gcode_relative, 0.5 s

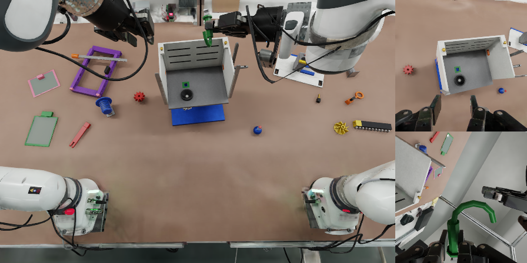R 395 -12 530, 26 93 -25, -49 35 80, 16. L 348 165 529, 29 -28 -92, -7 -96 27, 42. Camera -51 23 935, 35 0 -94, 0 -100 -1

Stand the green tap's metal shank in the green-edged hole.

T1 G91 G1 X0.5 Y13.8 Z9.8 A0.2 B2.4 C-3.6 S0.6
T2 G91 G1 X-13.0 Y-42.0 Z28.9 A-2.2 B-2.4 C-0.4 S36.7
